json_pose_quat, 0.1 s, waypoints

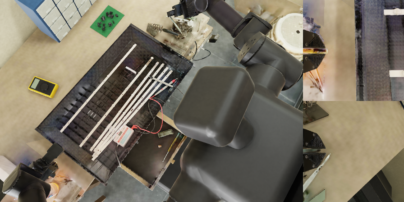R 480 -557 69, 50 -13 -85, -51 -85 -16, 7. L 485 436 74, 14 -1 -99, -99 6 -14, 11. Camera 125 142 1173, 14 -20 -97, -82 -57 0
{"right": {"position": [0.480, -0.557, 0.069], "rotation": [0.008, -0.922, 0.277, -0.270], "gripper": 0.007}, "left": {"position": [0.485, 0.436, 0.074], "rotation": [0.048, -0.682, 0.727, -0.054], "gripper": 0.011}}

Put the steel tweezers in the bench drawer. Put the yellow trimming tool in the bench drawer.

{"right": {"position": [0.478, -0.559, 0.070], "rotation": [0.005, -0.923, 0.277, -0.268], "gripper": 0.000}, "left": {"position": [0.483, 0.438, 0.074], "rotation": [0.051, -0.682, 0.728, -0.052], "gripper": 0.000}}
